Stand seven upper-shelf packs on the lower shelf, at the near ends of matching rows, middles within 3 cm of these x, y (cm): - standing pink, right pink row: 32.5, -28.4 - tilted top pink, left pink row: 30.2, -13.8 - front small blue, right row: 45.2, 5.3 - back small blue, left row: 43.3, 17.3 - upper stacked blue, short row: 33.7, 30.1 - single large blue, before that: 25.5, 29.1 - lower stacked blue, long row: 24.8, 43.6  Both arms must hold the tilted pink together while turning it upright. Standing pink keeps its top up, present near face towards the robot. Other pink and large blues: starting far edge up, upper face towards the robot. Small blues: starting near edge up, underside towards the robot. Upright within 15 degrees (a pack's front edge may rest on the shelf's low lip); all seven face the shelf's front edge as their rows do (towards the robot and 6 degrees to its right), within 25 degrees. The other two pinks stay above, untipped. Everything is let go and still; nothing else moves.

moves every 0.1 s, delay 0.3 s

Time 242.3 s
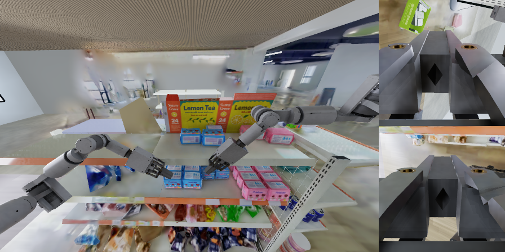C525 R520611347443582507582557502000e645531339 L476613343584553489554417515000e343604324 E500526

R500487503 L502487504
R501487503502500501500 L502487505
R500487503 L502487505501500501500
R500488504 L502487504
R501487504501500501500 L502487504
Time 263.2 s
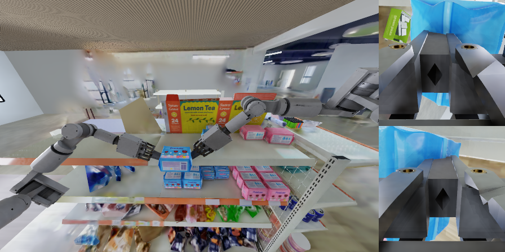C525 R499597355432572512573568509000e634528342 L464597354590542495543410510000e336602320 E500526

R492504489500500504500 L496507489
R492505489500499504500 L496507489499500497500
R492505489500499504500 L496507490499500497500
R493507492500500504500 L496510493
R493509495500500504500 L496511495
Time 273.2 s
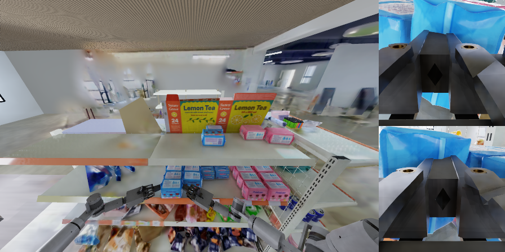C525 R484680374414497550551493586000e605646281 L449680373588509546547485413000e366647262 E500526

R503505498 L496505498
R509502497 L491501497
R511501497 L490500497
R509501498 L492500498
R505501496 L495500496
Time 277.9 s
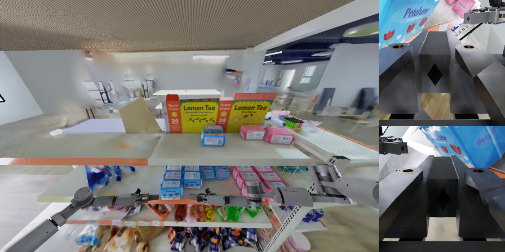C525 R498671351410534526543573553000e647610321 L450670350594527521534427440000e344637261 E500526

R507489498491503495500 L506490498493500499500
R507488498492503494500e499475515 L507490498493500500500
R506488499492503494500e498474515 L507489499493501500500
R506489499491503494500 L506490499493501500500
R506488499493502494500 L507489499494500500500
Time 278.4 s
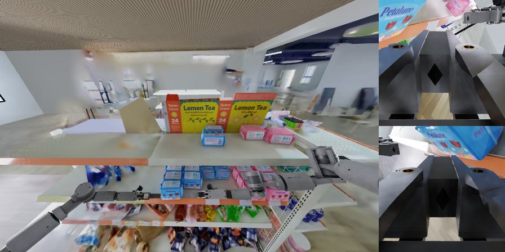C525 R502664349415547524553576537000e647595332 L454664349594529516534419452000e341635266 E500526

R506487499493502494500 L507489498494500500500
R506487499493502494500 L507490498493500500500
R505488499494502494500e493473510 L507490499494500500500
R505487499495502494500 L507489498494501500500
R506487498495502494500 L507489498494501500500
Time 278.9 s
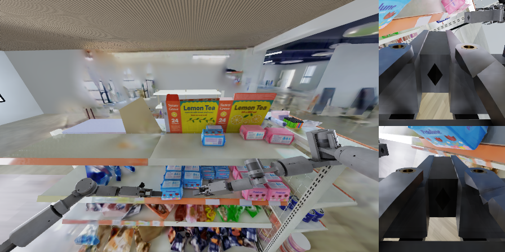C525 R506657349423561520564574522000e644577340 L458658348594531511533412465000e339633272 E500526

R505488498495501495500 L507489498495500500500
R505488499495501495500 L507489498494500500500
R505488499495502494500 L507489498494500500500
R505487499497501495500 L507488498495500500500
R505487499498501495500 L508488497495500500500
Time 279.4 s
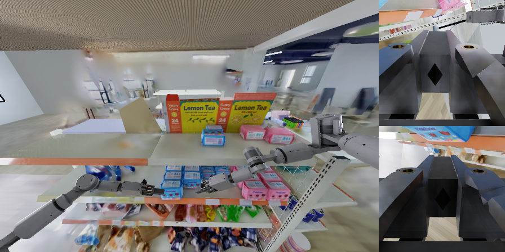C525 R509651347429569516571569514000e641564343 L461652347594532508533409475000e339632276 E500526

R505487499498501495500 L507489497495500500500
R505488498498500496500 L507489497495501500500
R505488498498501496500 L507489497495501500500e505501509
R505488499498501495500e492477501 L507489498495500500500e505502508
R504488499499500495500e492477500 L507489498496500500500
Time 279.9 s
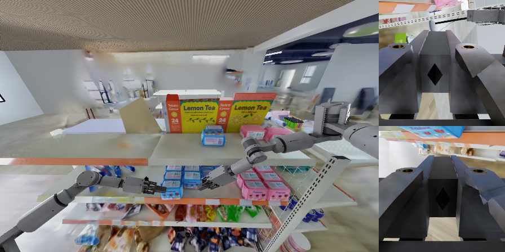C525 R512645347436576513577563509000e638553345 L465646346594533504533407485000e339631281 E500526

R504488497500500496500 L507489497496500500500
R505488498500501496500 L508489496496500500500
R505489499500501496500 L507489497496500500500
R504488499501501497500 L507489497496500500500
R504488498501500497500 L507489497496500500500
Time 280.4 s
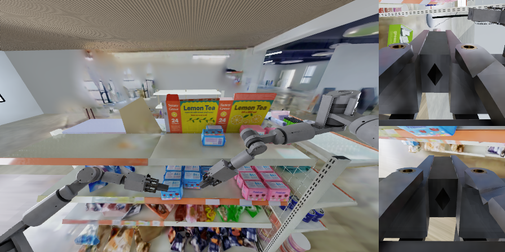C525 R515638347444582513583555507000e635542345 L469639344594533501533406495000e340630287 E500526

R504488498501500496500 L507489496496501500500
R505488499501501496500e493479497 L507489496496501500500
R504488499501500497500e495480496 L507489497496500500500
R505488499501500497500 L508488498497500500500
R505488499501501497500 L507488498497500500500
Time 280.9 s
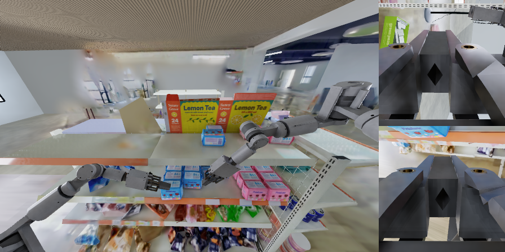C525 R517631346450585515586550506000e633535344 L473633342594533498533406503000e342629292 E500526

R505489499501501497500 L507489497497500501500
R505488499501500497500 L507489497497500501500
R505488499501500497500 L507488498497500500500
R505489499501501497500 L507489498497500500500
R505489500e498484494 L507489499497501500500
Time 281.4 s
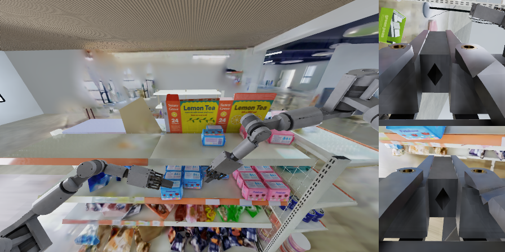C525 R520626345454587517589545506000e631527342 L476628340594534496534406509000e344628297 E500526

R505488501501500498500e502485493 L507488501
R506488501 L507488502499500500500
R507488501500500499500 L506489501498500500500
R507488502500501498500 L506488501
R507488502 L507488502499500501500
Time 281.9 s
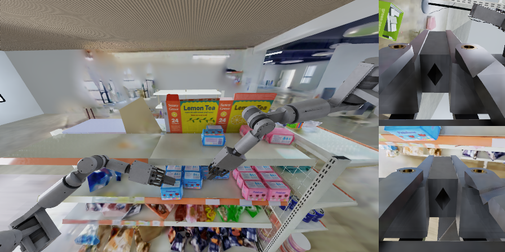C525 R522620344458589518591541507000e631521340 L480621341594534494534407513000e346626303 E500526

R506488502 L507488502498500501500
R506489502500500498500 L507488501e510499511
R507489503e504489493 L507488503e511499511
R507489503e509491492 L506489504
R508489504 L505489506
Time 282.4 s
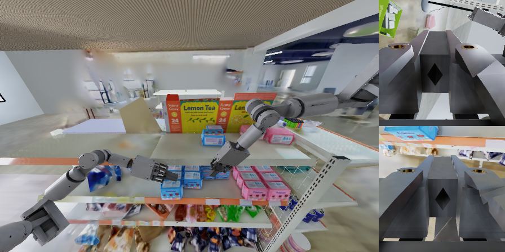C525 R526613345461591518592538507000e634517337 L484615341593535493536408516000e350624310 E500526

R508489504 L506489506
R508489504499500501500 L506489505501500501500
R507489504 L506489505
R507490504499501500500 L506490505
R507490504 L505490506501501501500
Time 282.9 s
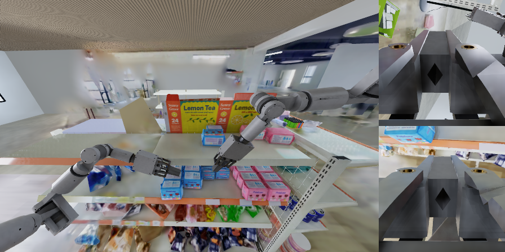C525 R530607347461591517592538507000e638515335 L486609343593535493536408516000e354622315 E500526

R508490505499500501500 L505490507
R508490505 L505489508502500500500
R508490505498500501500 L505490507
R508490505 L505489507502500501500
R508491505498500501500e509498494 L505489508
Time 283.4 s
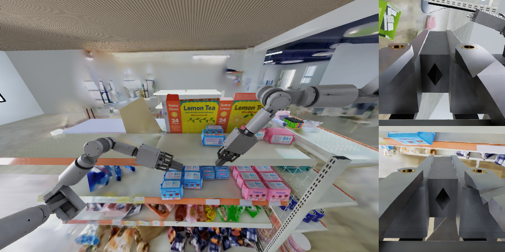C525 R534601349460590516592539506000e644515332 L489602347593536493537408513000e358617322 E500526

R507491505 L505490507502500501500
R507491506499501501500 L505491508
R507491507 L505491509502500501500
R508491507499500501500 L505490509
R508491507 L505491509502501501500e511494510
